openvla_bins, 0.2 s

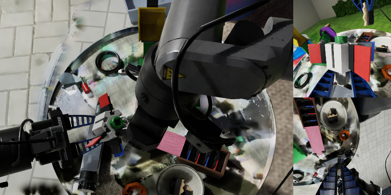R -8 77 605, -18 52 83, -44 72 -54, 8. L -97 69 709, 91 -19 37, 26 96 -14, 30. Camera 797, 0 -41 -91

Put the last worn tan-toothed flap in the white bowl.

145 145 133 110 144 141 0 128 128 128 128 128 128 0
